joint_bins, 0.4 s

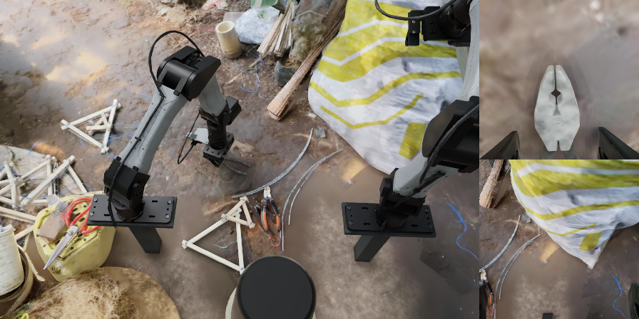R joints -12 77 99 -84 -5 -11, 275 -355 563, 47 -1 -88, 0 -100 1, 98. L joints -30 155 76 -12 0 -97, 314 131 17, -2 0 -100, 93 -38 -1, 54. Camera -398 11 1135, 53 4 -84, 5 -100 -2

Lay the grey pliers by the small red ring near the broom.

128 128 128 128 128 128 255 128 127 126 132 129 128 140
